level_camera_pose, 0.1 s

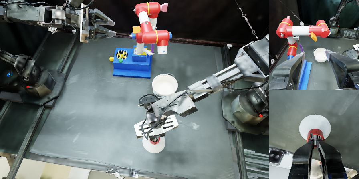R 67 719 239, 1 100 -1, 97 -1 24, 4. L -84 431 529, 95 30 12, 13 -2 -99, 48. Camera 777, -1 84 54, 100 2 0
R517680310501600499597499524004 L479608382595530512513498401048

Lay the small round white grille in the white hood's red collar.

R517680310500600499597500525044
